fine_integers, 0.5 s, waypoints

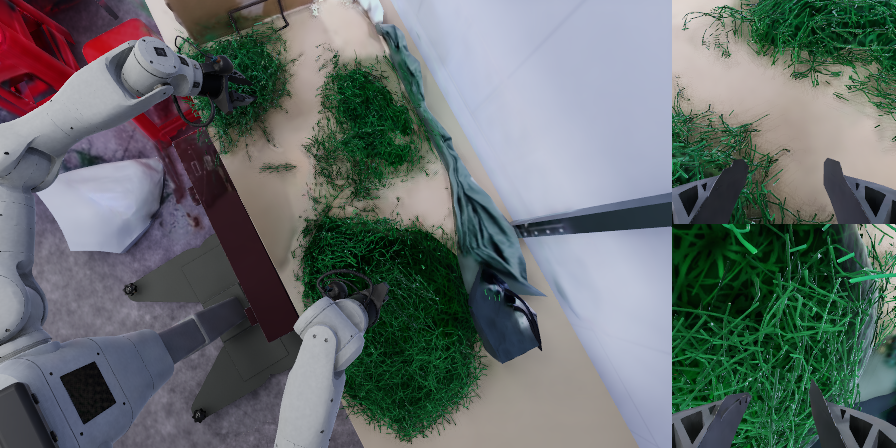R 586 -149 220, 39 -12 -91, 89 29 34, 36. L 584 459 185, 61 -11 -79, -16 -99 0, 44. Camera 565 -10 1029, 4 7 -100, 86 -51 0
58613,-14875,22032,16569,21846,1929,3598,58389,45900,18490,29052,-2380,10053,4366

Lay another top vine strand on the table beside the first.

60237,-20026,22127,17298,21241,1202,3656,58375,45904,18485,29049,-2372,10056,4441
